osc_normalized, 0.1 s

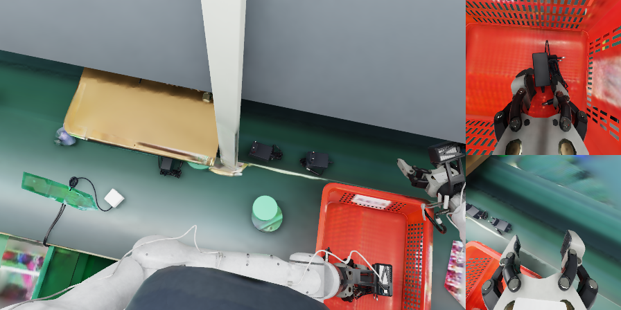R 514 -387 176, 73 42 -54, 50 -87 0, 84. L 199 -339 38, 9 -71 -69, -99 -13 0, 31. Camera 204 -1 1004, 25 6 -97, 22 -98 0

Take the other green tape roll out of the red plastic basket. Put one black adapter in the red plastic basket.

[0.000, 0.000, 0.000, 0.000, 0.000, 0.000, -0.40, 0.000, 0.000, 0.000, 0.000, -0.009, 0.000, 0.13]
